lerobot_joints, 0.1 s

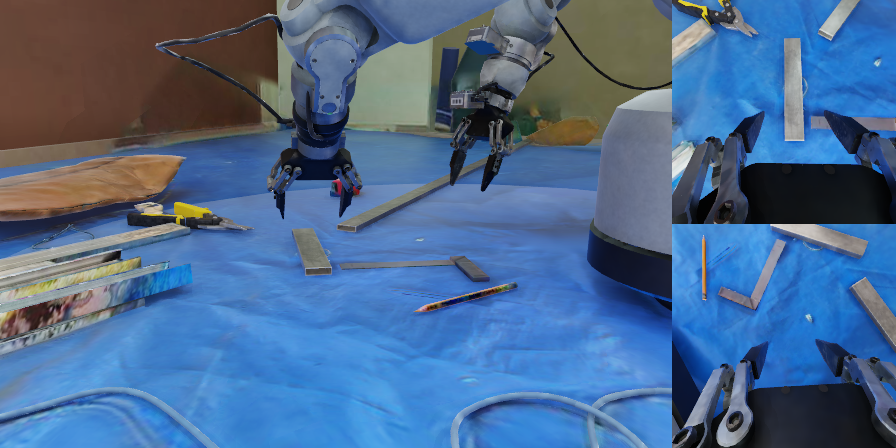R joints -21 49 -73 109 64 -37 27, 251 -14 100, 18 34 -92, 87 -50 -1, 70. L joints 67 -51 -14 -83 1 19 45, 409 237 80, 34 -46 -82, -81 -58 0, 81. Camera -7 979 266, 44 -87 -23, -89 -45 0
{"right_j1.pos": -20.8, "right_j2.pos": 48.5, "right_j3.pos": -72.9, "right_j4.pos": 108.8, "right_j5.pos": 63.8, "right_j6.pos": -37.0, "right_j7.pos": 27.4, "right_grip.pos": 69, "left_j1.pos": 67.4, "left_j2.pos": -51.0, "left_j3.pos": -14.1, "left_j4.pos": -82.9, "left_j5.pos": 0.5, "left_j6.pos": 19.3, "left_j7.pos": 44.9, "left_grip.pos": 80}

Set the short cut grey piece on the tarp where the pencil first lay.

{"right_j1.pos": -18.5, "right_j2.pos": 48.4, "right_j3.pos": -75.8, "right_j4.pos": 109.4, "right_j5.pos": 65.9, "right_j6.pos": -35.6, "right_j7.pos": 29.5, "right_grip.pos": 69, "left_j1.pos": 67.4, "left_j2.pos": -51.0, "left_j3.pos": -14.1, "left_j4.pos": -82.9, "left_j5.pos": 0.5, "left_j6.pos": 19.3, "left_j7.pos": 44.9, "left_grip.pos": 79}
